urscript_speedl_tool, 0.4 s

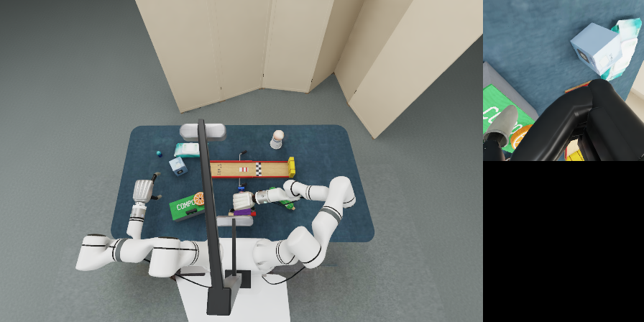R -14 1148 258, 2 92 -40, -100 1 -3, 87, tips -23 77 137, -30 156 144, -32 80 87, -42 81 67, -56 83 55. L -439 1065 365, 38 81 45, 0 -49 87, 103, tips -1 69 141, 8 164 142, 18 80 84, 35 78 77, 50 82 63. Camera 1260, -2 90 43, 100 2 0

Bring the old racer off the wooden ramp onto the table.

speedl(in_tool([-0.011, 0.002, 0.031, 0.00, 0.01, 0.00]), a=5) # right
rq_move(81) # right
set_thumb([0.000, 0.000, 0.000]) # right
set_index([0.000, 0.000, 0.000]) # right
set_middle([0.000, 0.000, 0.000]) # right
set_ring([0.000, 0.000, 0.000]) # right
set_little([0.000, 0.000, 0.000]) # right
speedl(in_tool([0.000, 0.000, 0.000, 0.00, 0.00, 0.00]), a=5) # left
rq_move(0) # left
set_thumb([0.000, 0.000, 0.000]) # left
set_index([0.000, 0.000, 0.000]) # left
set_middle([0.000, 0.000, 0.000]) # left
set_ring([0.000, 0.000, 0.000]) # left
set_little([0.000, 0.000, 0.000]) # left
